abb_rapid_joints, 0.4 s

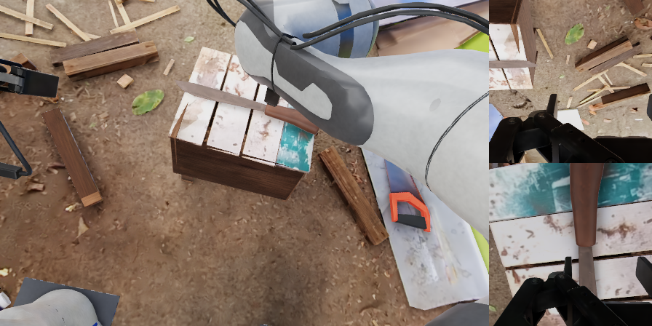R joints 16 12 6 -111 -8 121 -55, 551 -62 125, -2 -10 -99, -98 18 0, 66. L joints 3 -62 8 -161 3 126 6, 350 317 299, 46 -1 -89, 0 100 -1, 87. Camera 148 45 732, 34 -11 -93, 19 -97 18
T_ROB_R: MoveAbsJ [16.4,12.4,5.6,-111.4,-7.6,121.1,-54.9], vmax, fine, tool0;
T_ROB_R: g_MoveTo 66.2;
T_ROB_L: MoveAbsJ [2.8,-62.0,8.1,-160.6,2.6,126.4,5.9], vmax, fine, tool0;
T_ROB_L: g_MoveTo 87.1;

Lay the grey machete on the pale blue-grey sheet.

T_ROB_R: MoveAbsJ [16.5,16.5,6.1,-107.9,-7.7,119.8,-58.0], vmax, fine, tool0;
